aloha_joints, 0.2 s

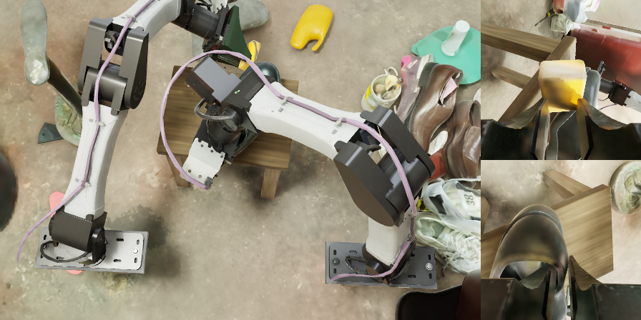R joints 53 107 74 -42 -20 -106, 229 64 352, -12 41 -90, 34 87 35, 13. L joints -16 152 120 -49 63 -10, 423 3 314, -16 -87 -46, -9 -45 89, 30. Camera -115 -15 1292, 30 2 -95, 5 -100 0
[-0.272, 2.645, 2.088, -0.848, 1.092, -0.178, 0.34, 0.917, 1.873, 1.299, -0.725, -0.354, -1.854, 0.15]

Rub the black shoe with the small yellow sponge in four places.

[-0.256, 2.532, 2.097, -1.037, 0.908, -0.148, 0.21, 0.930, 1.888, 1.316, -0.706, -0.355, -1.733, 0.00]
